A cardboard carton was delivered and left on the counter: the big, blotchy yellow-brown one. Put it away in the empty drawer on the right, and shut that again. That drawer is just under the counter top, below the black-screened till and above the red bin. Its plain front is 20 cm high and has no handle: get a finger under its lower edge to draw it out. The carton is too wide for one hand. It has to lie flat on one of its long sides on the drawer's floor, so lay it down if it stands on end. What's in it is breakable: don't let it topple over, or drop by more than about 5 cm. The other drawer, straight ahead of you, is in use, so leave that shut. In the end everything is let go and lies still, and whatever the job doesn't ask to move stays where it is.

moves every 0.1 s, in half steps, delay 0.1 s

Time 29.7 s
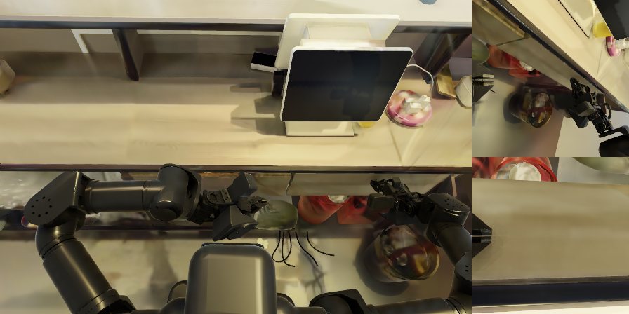C560 R634761378480566572499426567000e628679270 L524716337576558529535500407000e399677314

R499504508
R499500512
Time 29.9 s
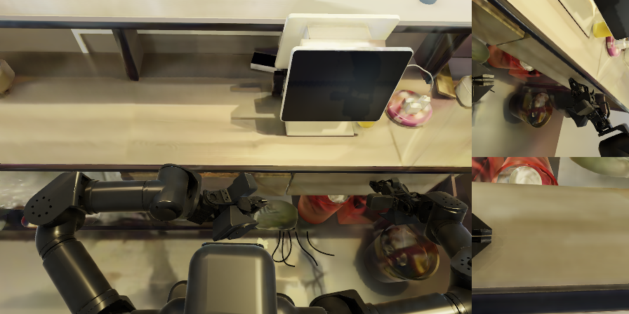C560 R634763378480567571499427568000e627678273 L524716337576558529535500407000e399677314

R499498512
R499496510
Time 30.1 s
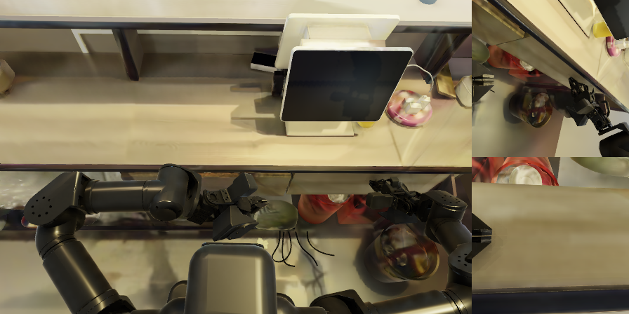C560 R634763379480567571499427568000e627677275 L524716337576558529535500407000e399677314

R499496506
R498496504
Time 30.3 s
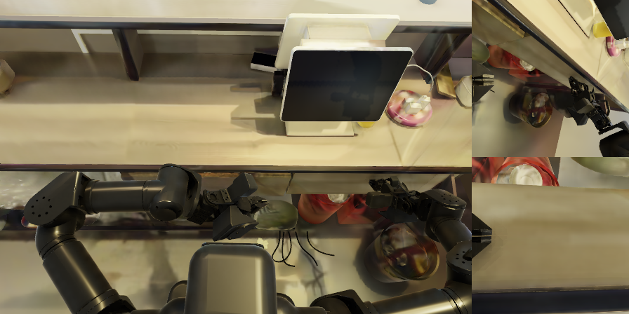C560 R634763379480567571499427569000e627677275 L524716337576558529535500407000e399677314

R498494504
R498494504
R498496504
R498496504
R498496504
R500496504
R500496504
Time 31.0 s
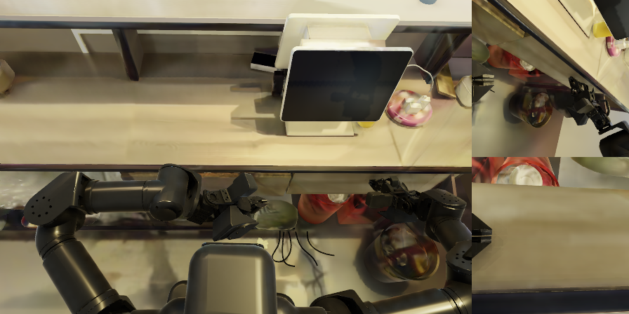C560 R634763379480567571499427569000e627677275 L524716337576558529535500407000e399677314

R500496504
R498496504
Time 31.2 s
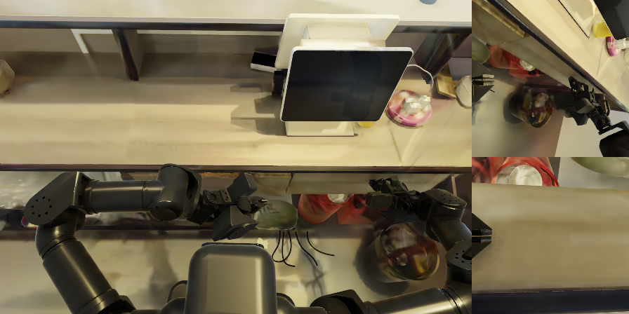C560 R634763379480567571499427569000e627677274 L524716337576558529535500407000e399677314

R498496504
R500496504
R500490478502500500540 L500500500500500500540
R499482452502500500540 L500500500500500500540
R498478436502502504540 L500500500500500500540
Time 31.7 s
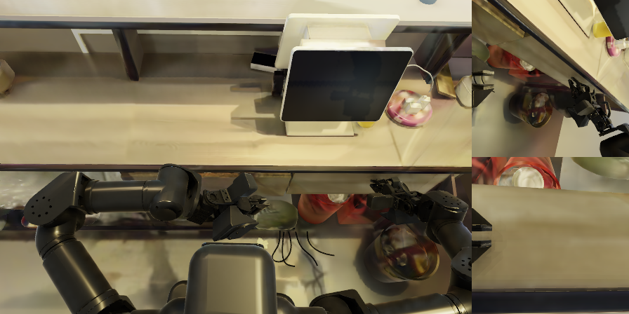C560 R635764373481571568495430571028e628686264 L524716337576558529535500407028e399677314

R492458442511504509540 L500500500500500500540
R501452446511504505540 L500500500500500500540
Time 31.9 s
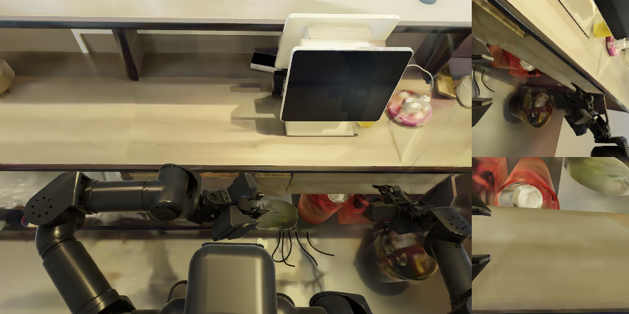C560 R634762368480569569497429570047e629697253 L524716337576558529535500407046e399677314

R504474435502502502540 L500500500500500500540
R501490448500500500537 L500500500500500500537
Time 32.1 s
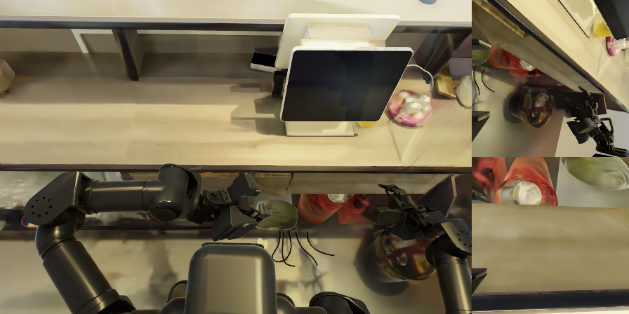C560 R634756361480567572499427568081e626704243 L524716337576558529535500407080e399677314

R500496462500500500524 L500500500500500500524
R498502478498500500512 L500500500500500500511
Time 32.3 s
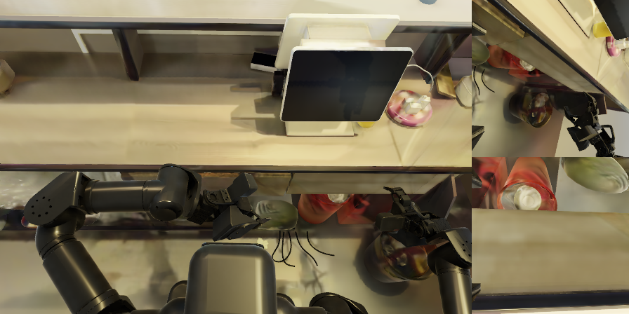C560 R634756358480566572499426568098e625706240 L524716337576558529535500407097e399677314

R499506488
R499506494
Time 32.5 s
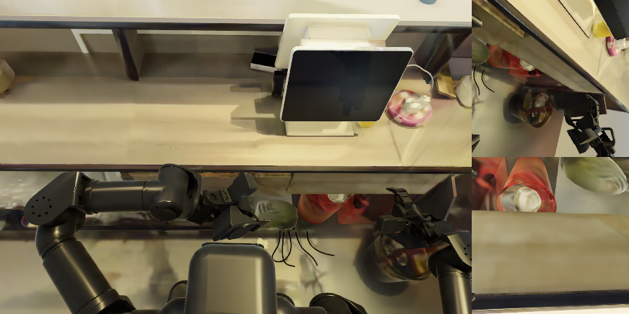C560 R634755357480566572499426568105e625706238 L524716337576558529535500407104e399677314

R501508494
R499508494
